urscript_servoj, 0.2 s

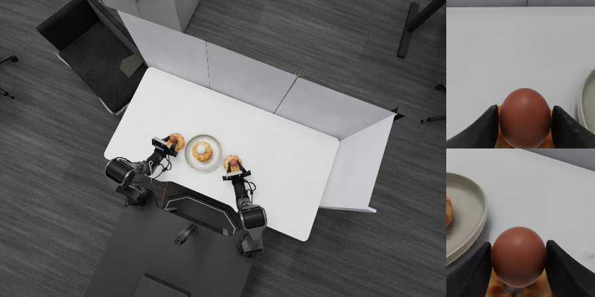R joints 35 112 -26 1 -60 -4, 331 -79 78, 76 52 -38, 58 -82 3, 41. L joints -9 97 -10 -1 -54 -2, 319 269 78, 86 -9 -51, -8 -100 4, 41. Camera 143 -98 1387, 18 8 -98, 40 -92 0
servoj([0.6195, 1.9477, -0.4531, 0.0119, -1.0524, -0.0648]) # right
rq_move(150) # right
servoj([-0.1643, 1.6910, -0.1772, -0.0254, -0.9466, -0.0284]) # left
rq_move(150) # left

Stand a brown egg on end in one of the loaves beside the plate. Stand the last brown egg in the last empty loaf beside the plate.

servoj([0.6223, 1.9515, -0.4553, 0.0091, -1.0613, -0.0663]) # right
rq_move(161) # right
rq_move(161) # left
